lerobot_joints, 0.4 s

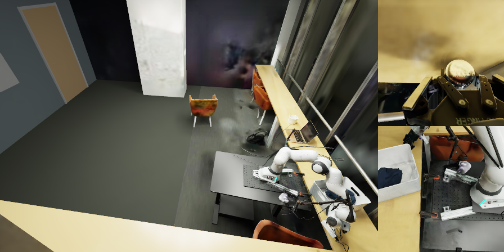R joints -27 51 -20 -100 88 122 -137, 567 -361 13, 63 37 -68, -48 88 2, 58. Camera -586 -1396 1734, -21 75 -63, 96 27 0
{"j1.pos": -26.9, "j2.pos": 51.1, "j3.pos": -20.0, "j4.pos": -99.9, "j5.pos": 88.4, "j6.pos": 122.4, "j7.pos": -136.9, "grip.pos": 65}

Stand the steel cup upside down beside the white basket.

{"j1.pos": -28.1, "j2.pos": 53.0, "j3.pos": -18.9, "j4.pos": -97.5, "j5.pos": 89.9, "j6.pos": 122.0, "j7.pos": -138.4, "grip.pos": 21}
